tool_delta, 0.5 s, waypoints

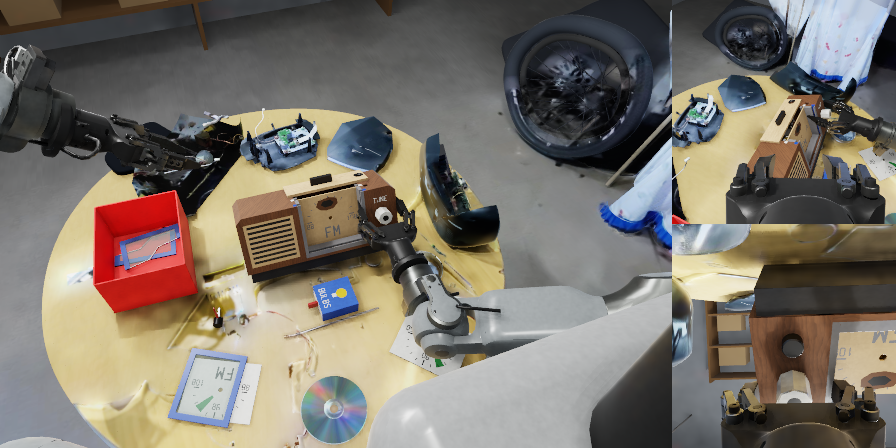R 82 755 653, -29 3 96, -96 0 -29, 73. L -229 517 535, 65 66 36, 60 -16 -78, 56. Camera 891, 0 79 62, 100 0 0

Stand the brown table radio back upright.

R507500476499500499459 L500500500500500500501
